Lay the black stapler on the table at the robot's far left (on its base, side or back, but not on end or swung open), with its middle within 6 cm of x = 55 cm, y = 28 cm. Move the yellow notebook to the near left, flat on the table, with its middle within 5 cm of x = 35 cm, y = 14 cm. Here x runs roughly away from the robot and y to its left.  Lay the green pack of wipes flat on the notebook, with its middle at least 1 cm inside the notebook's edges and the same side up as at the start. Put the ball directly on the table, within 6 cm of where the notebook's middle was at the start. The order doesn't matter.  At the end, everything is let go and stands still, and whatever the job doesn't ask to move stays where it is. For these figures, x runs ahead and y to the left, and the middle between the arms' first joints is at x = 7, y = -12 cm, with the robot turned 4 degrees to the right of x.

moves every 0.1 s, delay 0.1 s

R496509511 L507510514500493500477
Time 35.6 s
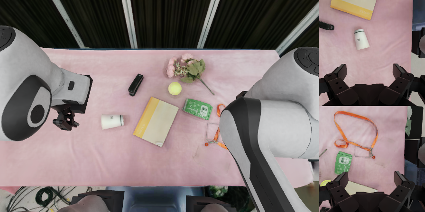C569 R560647288501600498493498400085e551560171 L436643299500600502489502401085e426561179

R492517523 L514521527500486500477
R488527533500499500500 L524536545499476500478
R484534540 L532550558497470499493
R481538543497499501500 L536558568495466498500
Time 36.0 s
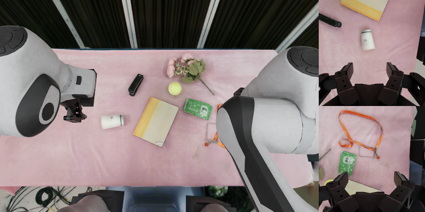C569 R559650294502600501494501400085e551558177 L440646306499600507503507400062e427559186

R479537545497499502500 L538561573494465497500
R478536546497500502500 L538562576494464497500
R478535546498501502500 L538561577495464497500
R478534545498501502500 L537560575496464497500
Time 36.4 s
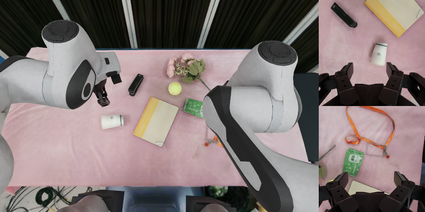C569 R556660306503600501497501400085e552554194 L450661324498600505538505408062e432553212

R478534545498501503500 L535560574496465498500
R478534545498501503500 L530558568497467499500
R478535545499501503500 L526556563497470500500
R478535545 L524555556498472501500
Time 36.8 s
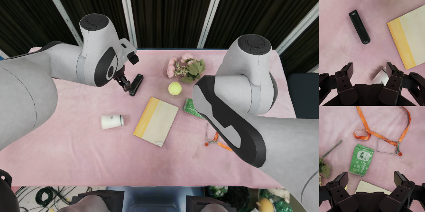C569 R552669318502600500499500400085e553553211 L461677343501600502568501427062e434557241

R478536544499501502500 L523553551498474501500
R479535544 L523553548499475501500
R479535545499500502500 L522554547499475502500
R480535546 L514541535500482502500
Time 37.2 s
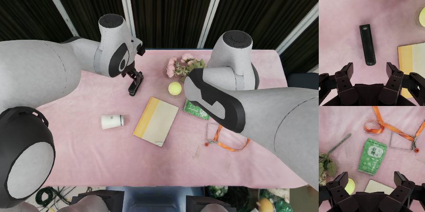C569 R547678330501600501500501400085e553555228 L468691356502600500586498449062e436565260

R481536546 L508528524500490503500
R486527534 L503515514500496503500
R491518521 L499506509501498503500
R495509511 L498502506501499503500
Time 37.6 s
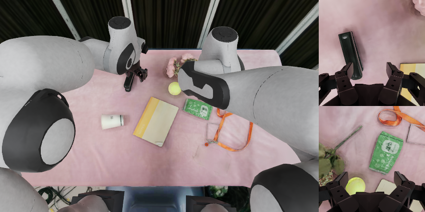C569 R543687341499600500501500400085e552560241 L471699362503600499591497458062e438572268

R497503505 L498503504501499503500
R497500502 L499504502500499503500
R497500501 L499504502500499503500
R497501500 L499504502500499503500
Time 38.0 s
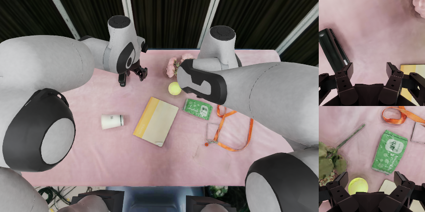C569 R542688343499600500501500400085e552561244 L471699363503600499591497459062e438572268

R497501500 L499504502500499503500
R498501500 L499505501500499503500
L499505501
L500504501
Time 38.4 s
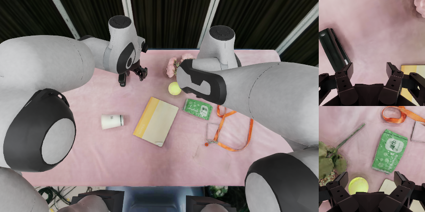C569 R542688343499600500500500400085e552561244 L471699363502600500591498459062e438572268

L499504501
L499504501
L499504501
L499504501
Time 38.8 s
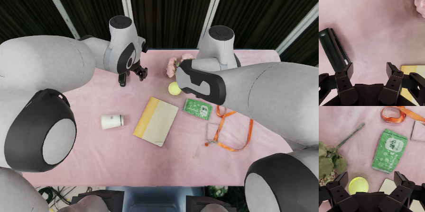C569 R541688343499600500499500400085e552561244 L471699363501600500591499459062e438572268

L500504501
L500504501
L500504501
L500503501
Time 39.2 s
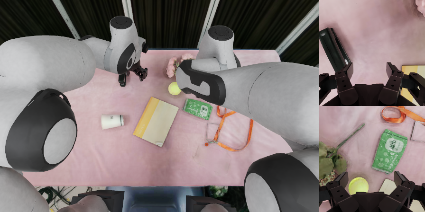C569 R542688343500600500499500400085e552561244 L470699363501600500591499459062e439572268

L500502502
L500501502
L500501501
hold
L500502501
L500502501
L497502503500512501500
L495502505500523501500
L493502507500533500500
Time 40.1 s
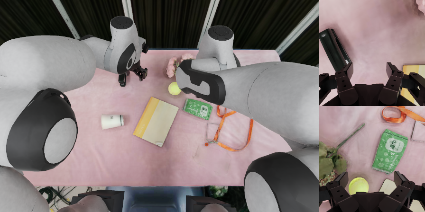C569 R541689343500600500499500400085e552561244 L470699363500600500589501455062e438573269

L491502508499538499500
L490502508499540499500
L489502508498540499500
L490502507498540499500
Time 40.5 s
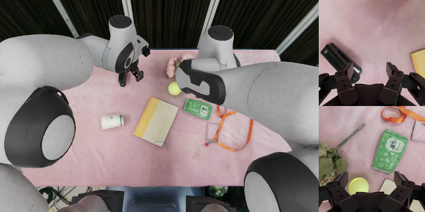C569 R541689343500600500499500400085e552561244 L468699365499600501571502430062e437573270

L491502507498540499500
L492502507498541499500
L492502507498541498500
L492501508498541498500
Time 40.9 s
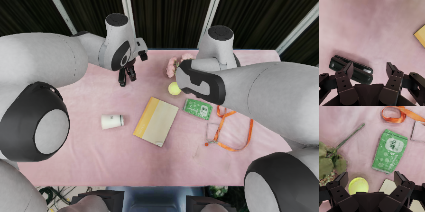C569 R541689343500600500499500400085e552561244 L464700367498600501533501406062e434574271

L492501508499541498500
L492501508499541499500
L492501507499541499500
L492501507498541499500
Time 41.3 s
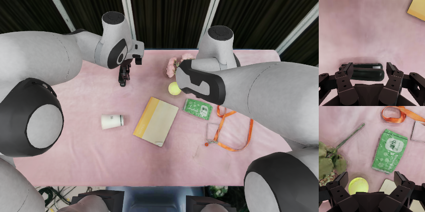C569 R541689343500600500499500400085e552561244 L462700370498600501492501400062e431576273

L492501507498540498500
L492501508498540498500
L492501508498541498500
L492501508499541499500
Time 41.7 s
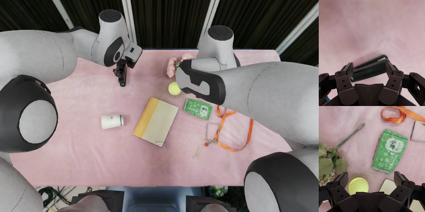C569 R541689343500600500499500400085e552561244 L459700371498600501454500411062e428577274

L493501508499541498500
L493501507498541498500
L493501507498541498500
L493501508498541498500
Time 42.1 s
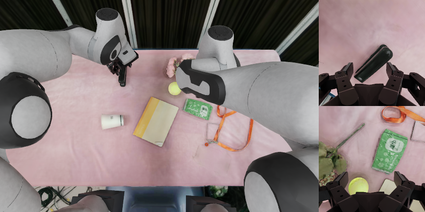C569 R541689343500600500499500400085e552561244 L456700374498600501422499437062e424578275

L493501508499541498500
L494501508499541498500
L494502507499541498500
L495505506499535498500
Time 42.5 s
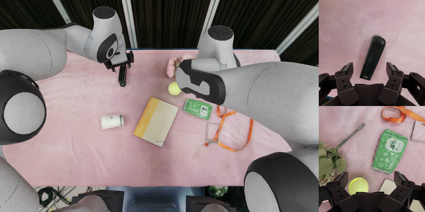C569 R541689343500600500499500400085e552561244 L454701375498600501405499468062e421580277

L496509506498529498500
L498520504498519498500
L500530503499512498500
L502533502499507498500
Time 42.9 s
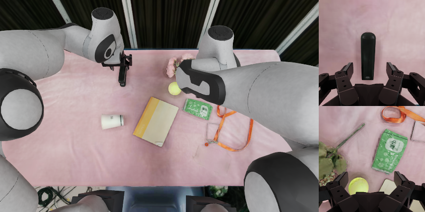C569 R542689343500600500499500400085e552561244 L451704377498600500400498498062e419583279

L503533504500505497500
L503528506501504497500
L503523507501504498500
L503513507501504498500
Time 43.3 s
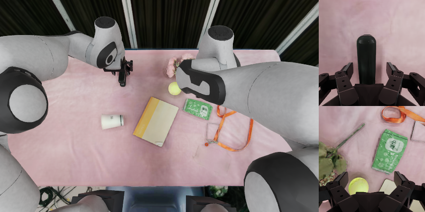C569 R542689343500600500499500400085e552561244 L451714376499600499400499500062e417588282

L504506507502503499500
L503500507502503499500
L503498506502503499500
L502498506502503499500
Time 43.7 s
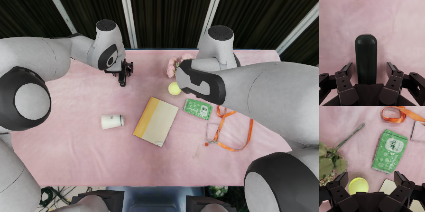C569 R542689343500600500499500400085e552561244 L451717376499600498400499501062e417590284

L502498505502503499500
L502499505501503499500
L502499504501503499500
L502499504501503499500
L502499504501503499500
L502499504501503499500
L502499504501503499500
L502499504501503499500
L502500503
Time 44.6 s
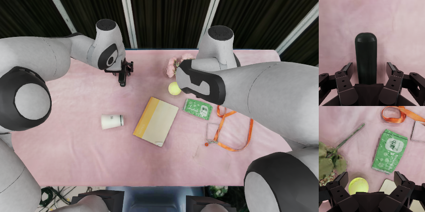C569 R542689343500600500499500400085e552561244 L451716377499600499400499502062e417590284

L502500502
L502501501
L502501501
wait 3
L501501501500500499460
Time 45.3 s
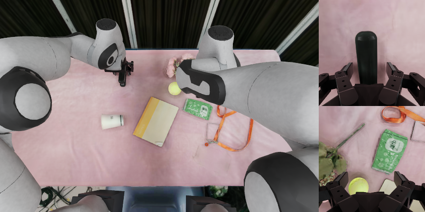C569 R542689343500600500499500400085e552561244 L452716377499600500400499504062e418590284

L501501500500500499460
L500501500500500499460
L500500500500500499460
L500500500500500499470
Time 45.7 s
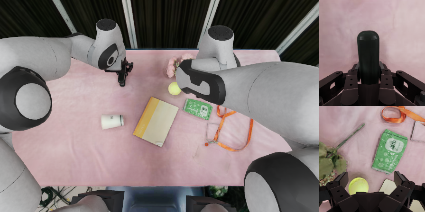C569 R542689343500600500499500400085e552561244 L452716378499600500400499504029e418590284

L500500500500500499472
L500500500500500499472
L500500500500499499472
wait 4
L499481498
L497463497
L493443491
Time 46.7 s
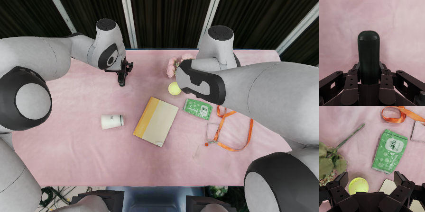C569 R542689343500600500499500400085e552561244 L452716378500600500400500504028e417590283

L489427484
L476425463498498501490
L465431443497496502490
R490502500502489496500 L453450421497493502490
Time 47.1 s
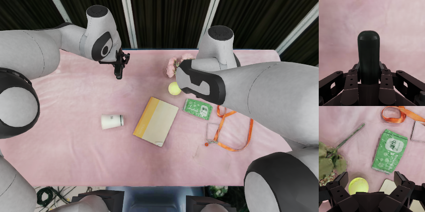C569 R542689343500600500499500400085e552561244 L449700379502600503400502502028e416582277

R481504501505479493500 L445468406496492502490
R470506501507470491500 L439482402497491502490
R463509501508466490500 L436490403498491502490
R461511499508465490500 L431497412499490502490
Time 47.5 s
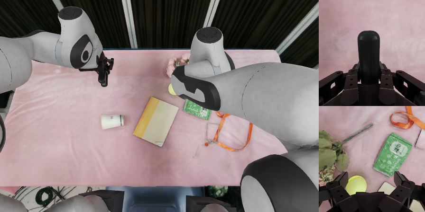C569 R538688344508600504519503402085e550561244 L433690361502600501400502495028e414568261

R463512498508465491500 L427500420499489502490
R464513498507464491500 L424507432499489502490
R465513499507464491500 L422513442499490502490
R464514500507464491500 L436524453499491501490
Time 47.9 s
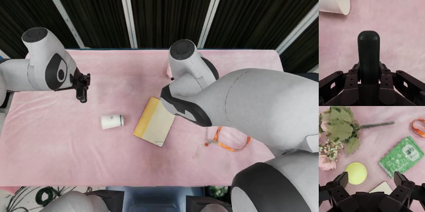C569 R529690345516597515549505413085e547561244 L413692344501600500401501486028e415560249

R463516500507464491500 L451532462500493500490
R466519500506464491500 L474542471500496500490
R469521499506465491500 L489550479
R475528499504474494500 L499547485
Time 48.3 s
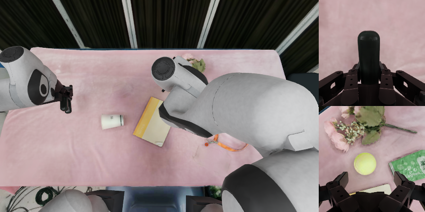C569 R518692346520593532581502441085e544562245 L392701334500600502402500478028e410561248

R479535498502482497500 L504540490
R485542498501491500500 L505531493
R489547500500496501500 L504523495
R491546502 L502513497498498502490
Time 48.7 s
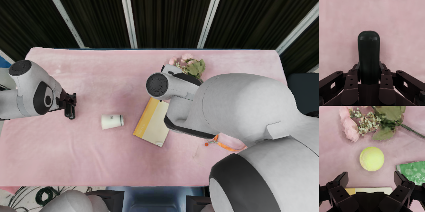C569 R514700344520590539591498458085e541565249 L392713331502600501402502479028e404566254

R491544504 L501506498498498502490
R490532505 L500501498499498502490
R490521505500499503500 L500499498499498502490
R490511504500499503500 L499499496499498502490
